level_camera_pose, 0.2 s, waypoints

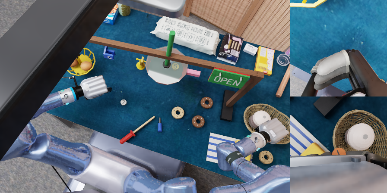R 487 968 203, -4 97 24, 85 -10 52, 27, tips -23 83 133, -28 128 133, -29 83 76, -47 87 73, -63 88 64. L -203 980 384, 6 100 4, 95 -7 29, 40, tips 33 79 135, 38 138 133, 36 85 76, 53 87 71, 70 91 66. Camera 1083, 0 94 35, 100 0 0
R622742301496597524585490552027t500500500i500500500m500500500r500500500l500500500 L449745346506600504595493529040t500500500i500500500m500500500r500500500l500500500

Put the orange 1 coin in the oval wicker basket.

R630743301500598521589490545000 L449745346506600504595493529047
